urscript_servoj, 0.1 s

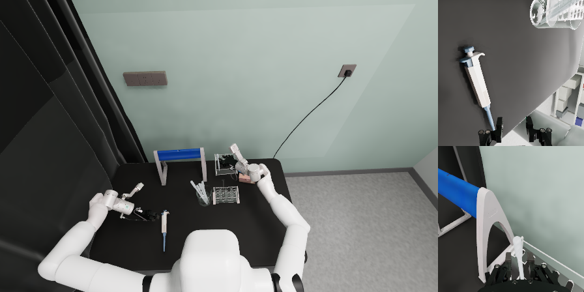R joints 64 29 -62 -63 56 20 18, 690 -54 228, 68 66 -33, 70 -72 0, 23. L joints -110 73 132 -81 -98 68 -45, 358 325 142, -5 -70 -71, -2 -71 71, 35. Camera -87 -31 1228, 66 0 -75, -2 -100 -1
servoj([1.1147, 0.5144, -1.0768, -1.1001, 0.9789, 0.3488, 0.3058]) # right
rq_move(172) # right
servoj([-1.9210, 1.2788, 2.2976, -1.4161, -1.7154, 1.1880, -0.7828]) # left
rq_move(130) # left

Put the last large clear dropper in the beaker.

servoj([1.1213, 0.4881, -1.0792, -1.0655, 0.9707, 0.3429, 0.3115]) # right
rq_move(169) # right
rq_move(127) # left
